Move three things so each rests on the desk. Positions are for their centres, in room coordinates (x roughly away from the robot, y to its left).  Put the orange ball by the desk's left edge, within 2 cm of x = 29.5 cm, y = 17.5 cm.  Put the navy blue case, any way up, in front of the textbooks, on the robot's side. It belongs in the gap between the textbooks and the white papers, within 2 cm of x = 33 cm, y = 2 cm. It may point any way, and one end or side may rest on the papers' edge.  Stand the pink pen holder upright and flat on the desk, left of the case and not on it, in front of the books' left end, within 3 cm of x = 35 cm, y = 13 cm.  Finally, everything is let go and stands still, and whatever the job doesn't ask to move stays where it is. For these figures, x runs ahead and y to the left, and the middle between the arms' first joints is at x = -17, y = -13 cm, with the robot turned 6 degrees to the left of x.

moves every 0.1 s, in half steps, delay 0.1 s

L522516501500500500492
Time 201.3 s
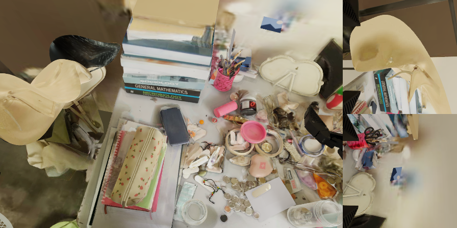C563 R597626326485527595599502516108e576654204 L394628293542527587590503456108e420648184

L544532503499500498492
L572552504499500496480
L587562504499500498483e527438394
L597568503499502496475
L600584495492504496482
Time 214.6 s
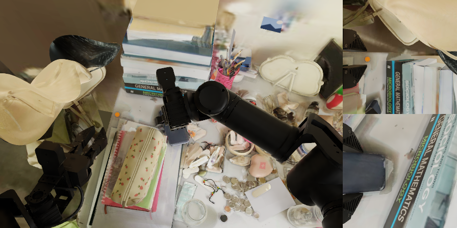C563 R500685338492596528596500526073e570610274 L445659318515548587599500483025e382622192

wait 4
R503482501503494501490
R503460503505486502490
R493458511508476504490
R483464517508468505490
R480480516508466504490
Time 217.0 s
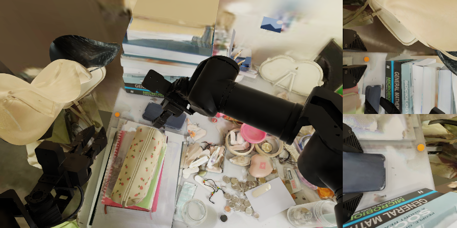C563 R488687345460590516538500593073e568596279 L445658318515547587599500483025e382622192

R494502496
R496502495
R496502495
R496502495
R496502495
R496502495
R497500497
R497500497
R497502497
R497502497
hold
R497500497500498500514
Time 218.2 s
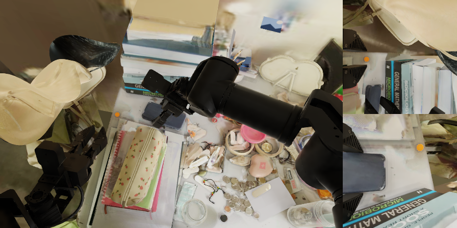C563 R487687346460590516538500593073e568597279 L445658318515547587599500483025e382622192

R499500496500498500511
R499500496500498500508
hold
R496498501
R496498501
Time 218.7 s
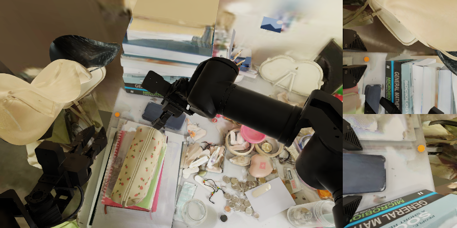C563 R487687345460590516537500593082e568598279 L445658318515547587599500483025e382622192

R498496501
R497496499
R497496499
R496496500
R496496500
R498496501
R498496501
R497496499
R496496500
R496496500
R498496501
R498496501
R496496500
R496496500
R499476496
R501454491
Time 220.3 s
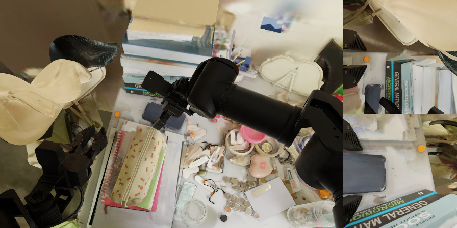C563 R488687345460590516537500593082e570597278 L445658318515547587599500483025e382622192

R525434487503506509500
R552422490508512516500
R579426490509516520505
R581432483512516521505
R590440484512520521506e624524425
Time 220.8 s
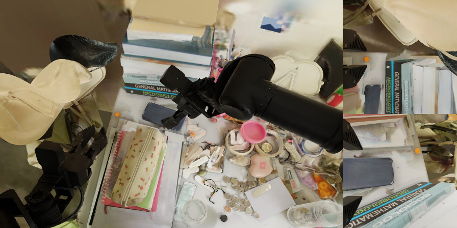C563 R499673340453585523545500590084e589595272 L445658318515547587599500483025e382622192

R591442486512522521500e612526416
R589454493513528519500
R585460499513530517500
R579470501512530515500
R577476506511532513500
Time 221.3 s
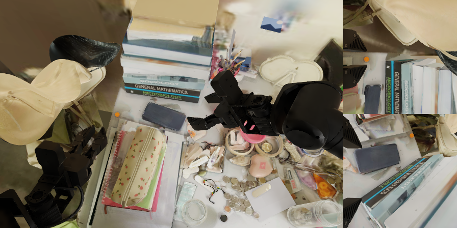C563 R521662338448573544564500577089e614599253 L445658318515547587599500483025e382622192

R572482505510532511505
R571482508512534510505
R571482508512534510505
R571484508512532509500
R571490525514532508500e515514458
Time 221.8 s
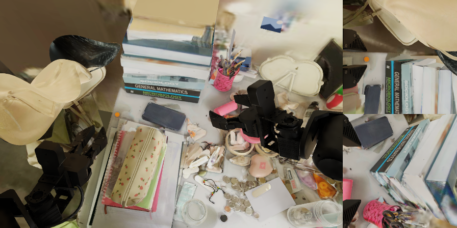C563 R540658340458563565584500554094e624600238 L445658318515547587599500483025e382622192

R568496539514532508500e506522470
R556510565514526508500
R544516586515518505500
R526516578510512505500
R518514561508510504500
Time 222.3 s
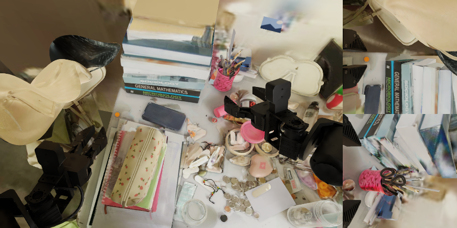C563 R554660354471553580594500534094e624605235 L445658318515547587599500483025e382622192

R509502535505504502500
R503496514
R502492506
R502490506
R500490506
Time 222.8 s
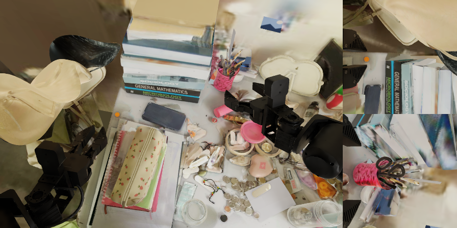C563 R556662359472551582595500532094e621609238 L445658318515547587599500483025e382622192

R500490506
R500490506
R502490506
R502490506
R502492506
R502492506
R502492506
R500490504
R500490504
R500492504
R501494504
R501494502
R496504518
R492512535
R484522555
R482530566
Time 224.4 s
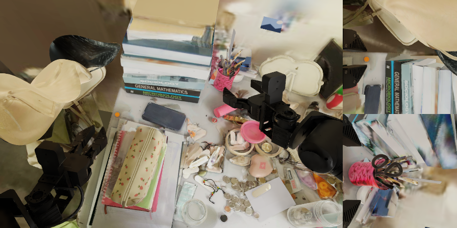C563 R555664364472550582595500532094e618610241 L445658318515547587599500483025e382622192

R479528570
R479524570
R482518562
R485516552
R492510535
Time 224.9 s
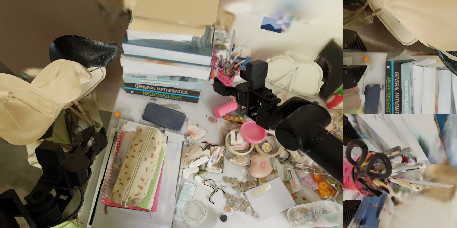C563 R550671380472551582595500532094e607616252 L445658318515547587599500483025e382622192

R495504521e478512510
R498500511502502499460e488510502
R500500504500502500460
R500498500500500500460
R501498502500500500460
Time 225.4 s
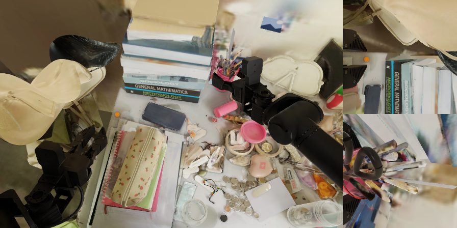C563 R549672384473550582595500532076e603618255 L445658318515547587599500483025e382622192

R501498502500500500460
R501498502500500500460
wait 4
R505476496
R511456490
R513432478503496501490
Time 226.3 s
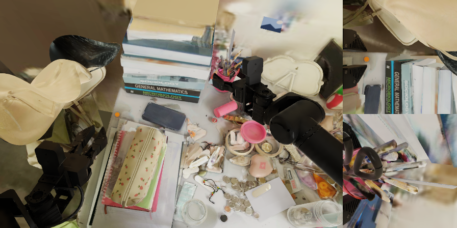C563 R549671382473552581595500532076e604616254 L445658318515547587599500483025e382622192

R511422466503490501490
R499444434503478501490
R488468410504468500490
R485492395502464499490
R484498393499464498490e547484432
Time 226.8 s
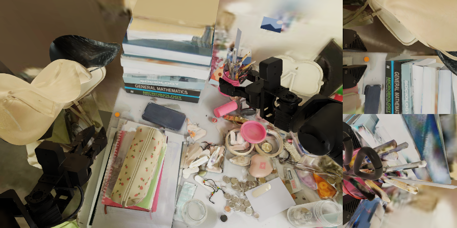C563 R548659367458550575587500549076e617609244 L445658318515547587599500483025e382622192

R478494395500464500490e540486436
R475494398501466502490
R456498410502466499490
R434500420502466499490
R407500449500472500490
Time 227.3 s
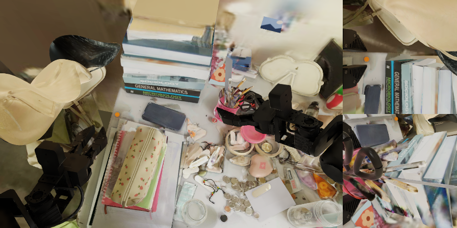C563 R540659341436551558567500574076e625605232 L445658318515547587599500483025e382622192

R396502477500480500490
R384498502503486501490
R385500517503490501490e443554555
R387502522503492501490e433556556
R385498523501494504490
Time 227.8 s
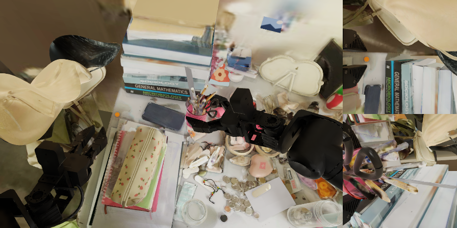C563 R514661338429551548555500583076e616613242 L445658318515547587599500483025e382622192

R387502524
R388500526
R389500528
R387500529
R390500530e399530539
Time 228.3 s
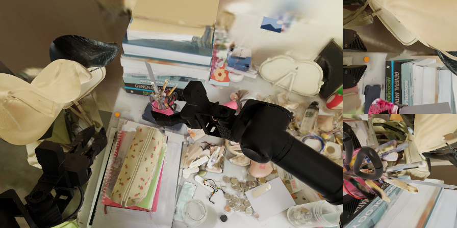C563 R486664344427551546554500584076e596622256 L445658318515547587599500483025e382622192

R390500530503502501490e395528532
R393502529
R400508528501504502490
R441524524500506500490
R475540513501506502490
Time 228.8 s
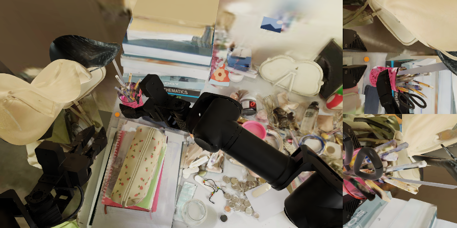C563 R461666352428550548556500583076e573627264 L445658318515547587599500483025e382622192

R499540509500506500490
R499532498
R496508500
hold
hold
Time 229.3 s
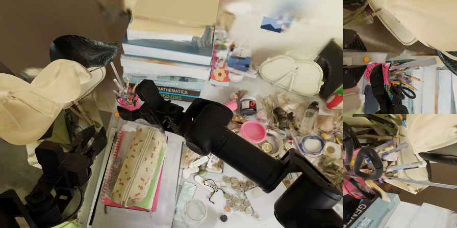C563 R459673353430551550558500581076e569629263 L445658318515547587599500483025e382622192

hold
R498498501501500502514
R500498500500500500513
R500500500500500500511
R500498500500500500505
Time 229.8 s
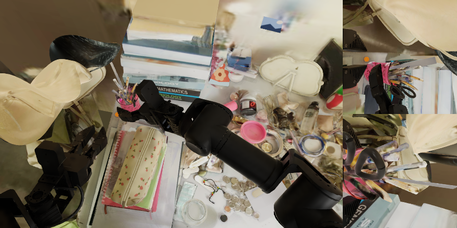C563 R459673353430550550558500581085e569629263 L445658318515547587599500483025e382622192

hold
hold
hold
hold
R514492493
R528486483
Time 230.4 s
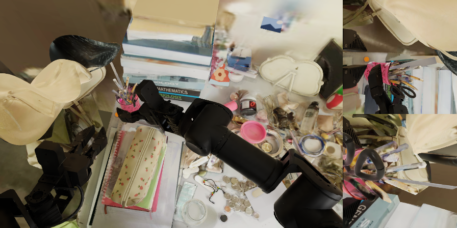C563 R459673352430550550558500581087e570629262 L445658318515547587599500483025e382622192

R545480477500496500500
R554478472
R566468476500494500500
R573464478500490500500
R579460484502490499500
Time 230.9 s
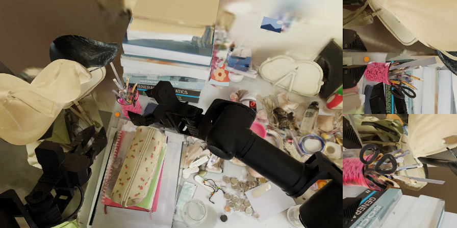C563 R472666346427550546554501584087e583627259 L445658318515547587599500483025e382622192

R580458486502492499500
R564466487502492499500
R552474491
R526486495e517498487
R508496499
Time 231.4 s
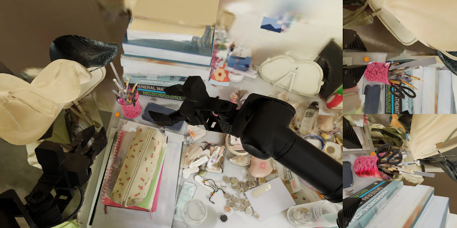C563 R487658343424550542549499587087e598622255 L445658318515547587599500483025e382622192

hold
hold
hold
hold
hold
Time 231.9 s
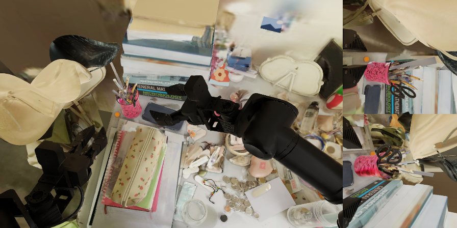C563 R487658343424550542549500587087e598622255 L445658318515547587599500483025e382622192

hold
hold
hold
hold
hold
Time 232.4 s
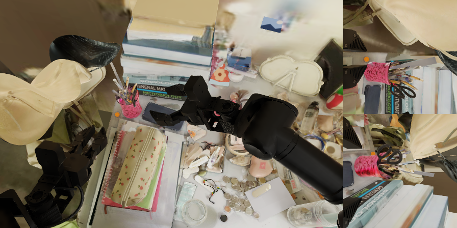C563 R488658343424550542549500587087e598622255 L445658318515547587599500483025e382622192

hold
hold
hold
hold
hold
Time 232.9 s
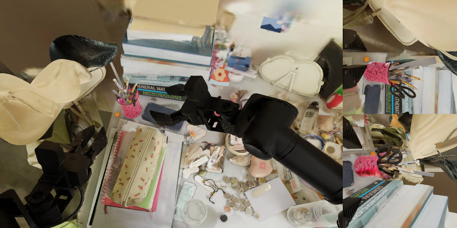C563 R488658343424550542549500587087e598622255 L445658318515547587599500483025e382622192

done
